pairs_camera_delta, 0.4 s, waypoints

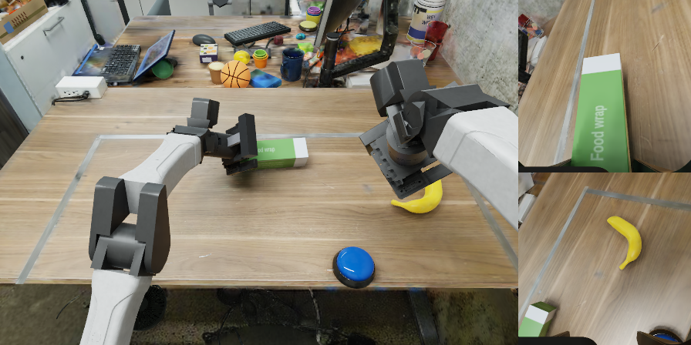R 228 -4 600, 38 12 91, 44 85 -30, 74. L -27 -47 866, 75 5 66, 9 98 -18, 67. Camera 649, 0 -69 -73

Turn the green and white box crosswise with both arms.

R: position x=+0 y=+0 z=+0 rotation rx=-0.1 ry=+0.0 rz=-0.1 grip=-1 | L: position x=-1 y=+5 z=+1 rotation rx=-1.2 ry=-0.3 rz=+0.3 grip=-1
